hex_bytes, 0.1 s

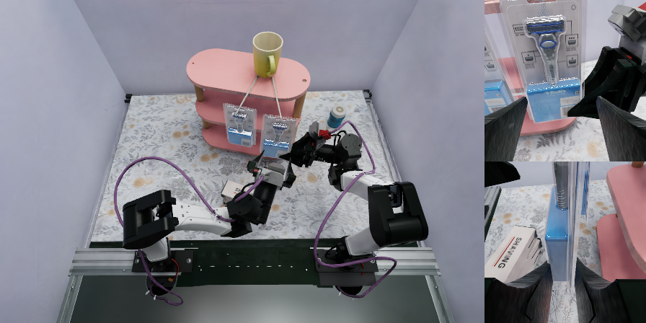R 118 742 470, -98 -5 17, 17 1 98, 20. L 84 675 412, 33 -26 91, 94 7 -32, 78. Camera 949, -2 86 51, 100 2 0

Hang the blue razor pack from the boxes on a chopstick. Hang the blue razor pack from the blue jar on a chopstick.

80282A80C800800800EA37837F479572A7368AC006
